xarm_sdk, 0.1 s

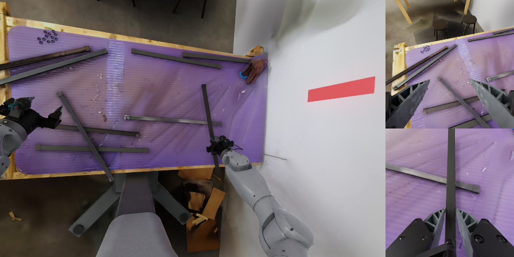R 257 -375 46, 46 10 -88, 22 -97 0, 20. L 367 292 236, 56 -16 -81, -27 -96 1, 83. Camera 308 4 967, -1 -28 -96, 3 -96 28
right.set_servo_cartesian([256.9, -375.3, 46.0, 179.9, -27.8, 12.9])
right.set_gripper_position(203)
left.set_servo_cartesian([366.5, 291.9, 235.6, 179.4, -35.9, -15.2])
left.set_gripper_position(850)

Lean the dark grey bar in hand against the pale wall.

right.set_servo_cartesian([258.3, -371.9, 55.1, 180.3, -26.8, 18.2])
right.set_gripper_position(0)
